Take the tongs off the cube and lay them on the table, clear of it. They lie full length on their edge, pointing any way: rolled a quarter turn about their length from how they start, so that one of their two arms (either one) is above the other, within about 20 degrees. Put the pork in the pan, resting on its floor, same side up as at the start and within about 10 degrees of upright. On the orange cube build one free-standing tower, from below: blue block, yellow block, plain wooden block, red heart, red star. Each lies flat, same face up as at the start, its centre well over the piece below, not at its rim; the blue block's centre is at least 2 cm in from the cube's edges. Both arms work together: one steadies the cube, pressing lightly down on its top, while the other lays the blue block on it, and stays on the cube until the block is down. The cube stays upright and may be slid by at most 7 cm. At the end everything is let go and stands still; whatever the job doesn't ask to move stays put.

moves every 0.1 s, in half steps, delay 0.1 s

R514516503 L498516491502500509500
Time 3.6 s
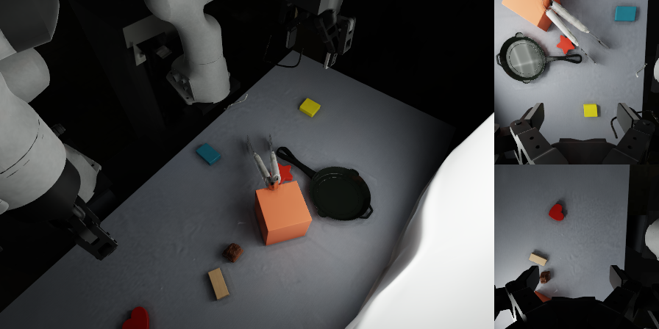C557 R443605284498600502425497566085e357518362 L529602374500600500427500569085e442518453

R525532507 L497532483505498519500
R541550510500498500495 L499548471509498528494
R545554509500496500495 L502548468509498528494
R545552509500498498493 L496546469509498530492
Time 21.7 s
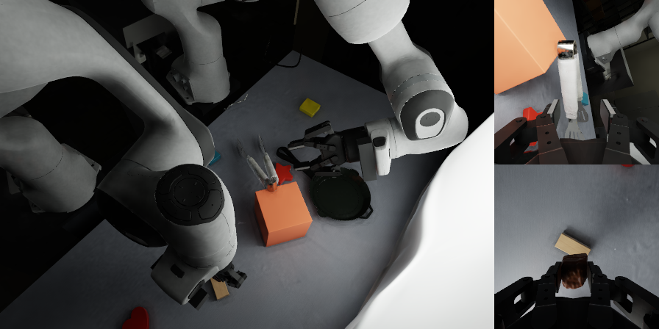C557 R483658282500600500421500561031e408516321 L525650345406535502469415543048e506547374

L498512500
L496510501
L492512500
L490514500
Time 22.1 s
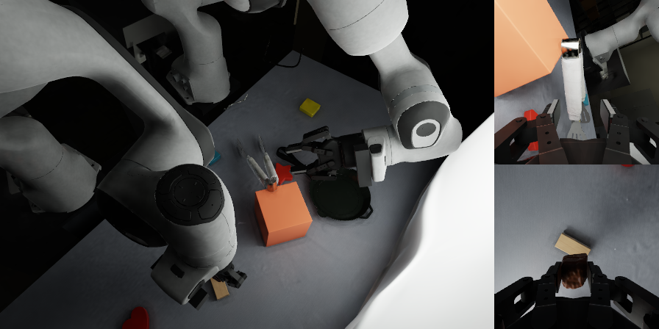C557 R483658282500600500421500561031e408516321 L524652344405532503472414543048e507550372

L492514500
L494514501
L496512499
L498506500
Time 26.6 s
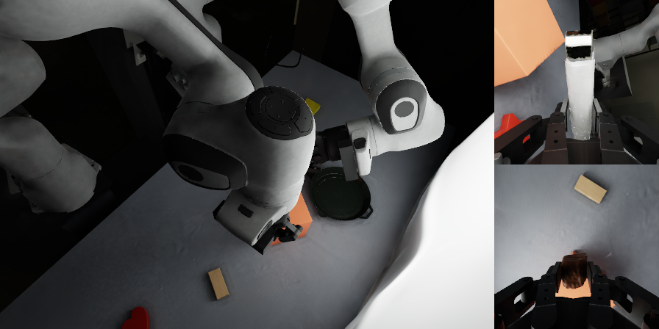C557 R507645298500600500421500561031e412517325 L517650346407537497464411529025e512536390

R534500523 L537496519529478489490
R534502523 L537496519529478489490
R535502521 L537498521529478487490
R534502523 L537500521529478487490
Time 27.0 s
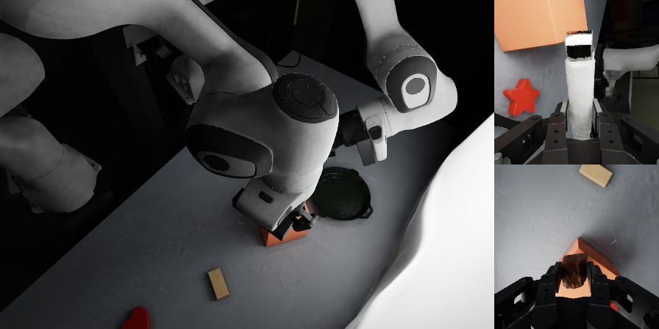C557 R514645303500600500421500561031e416519325 L526649351411545490454411503025e510533394

R534502523 L537502521529478489490
R534502523 L537504521529478489490
R537500521 L539508522529476489490
R537500521 L539506522529478489490
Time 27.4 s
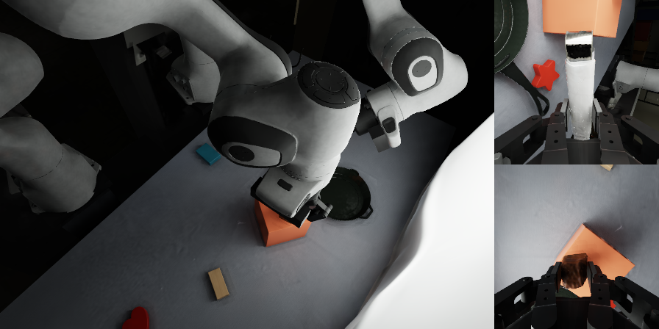C557 R521645308500600500421500561031e420521325 L534649355418555487449418475025e509530396

R536502523 L539508522529478489490
R534502523 L539510522529478489490
R534502523 L539508522529478489490
R534502523 L536508523529478489490
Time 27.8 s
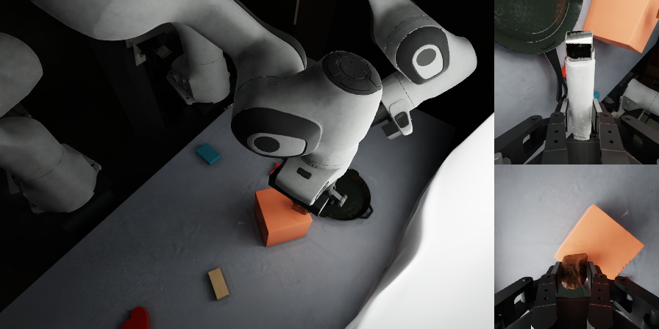C557 R528645312500600500421500561031e425524324 L543651359425564486449430450025e508529397

R534504523 L539508522529478487490
R534506523 L539508520529478489490
R535508521 L539508522529478489490
R534512523 L541510522529478489490
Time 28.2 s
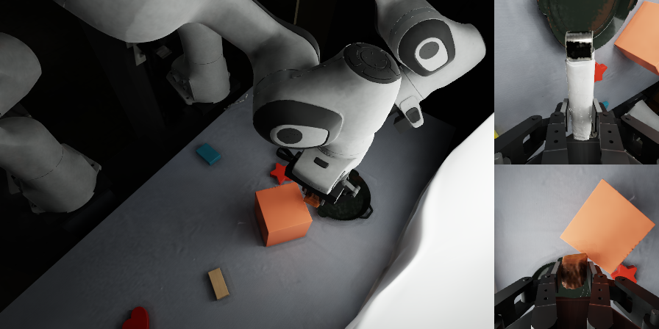C557 R535645317500600500421500561031e430527324 L552653364433573488455447428025e507529397

R534516523 L541510522529478489490
R533518520 L539510522530478489490
R531520518 L541510522530478489490
R530522516 L543510522529478489490
